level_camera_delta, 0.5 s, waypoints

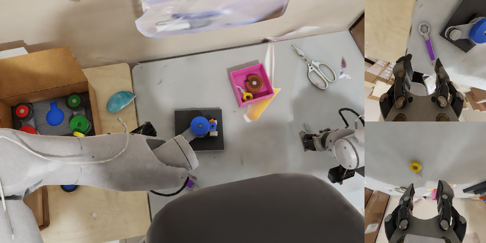R 385 1035 202, -11 95 29, -94 0 -34, 56. L -42 963 104, -7 100 7, 85 3 53, 52. Camera 1088, 0 97 23, 100 0 0

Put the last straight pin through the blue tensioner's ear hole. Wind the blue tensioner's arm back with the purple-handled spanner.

R520508497500500499499 L527545494503478500501
